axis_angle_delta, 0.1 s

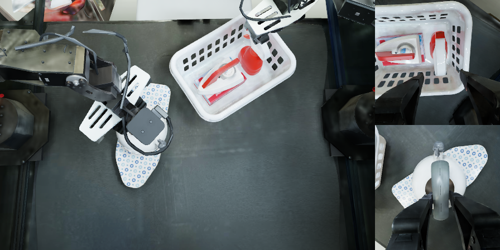R 24 -108 186, 17 19 -97, 77 -64 1, 20. L -169 180 189, -12 -7 -99, -52 86 0, 51. Camera 146 5 773, -19 0 -98, 1 100 -1

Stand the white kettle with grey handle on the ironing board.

right position: -1.3 -0.2 0.4; rotation: 0.62 -0.05 0.78 1.1; gripper: 0.0
left position: 0.0 0.0 0.0; rotation: 0.83 -0.30 -0.46 0.1; gripper: 5.3
